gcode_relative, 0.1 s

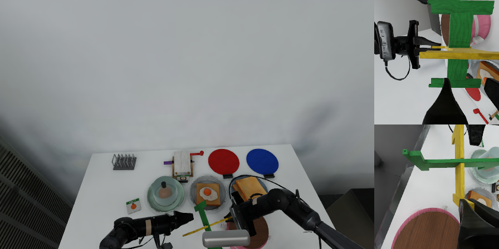R 160 -86 200, 6 61 -79, 92 27 28, 6. L 164 64 204, 21 -94 -28, 18 32 -93, 54. Camera -101 59 959, 70 -2 -71, -5 -100 -2

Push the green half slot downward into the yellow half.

T1 G91 G1 X0.0 Y0.0 Z0.0 A0.0 B0.0 C0.0 S0.0
T2 G91 G1 X2.0 Y0.0 Z2.1 A-0.3 B-0.2 C0.6 S55.2
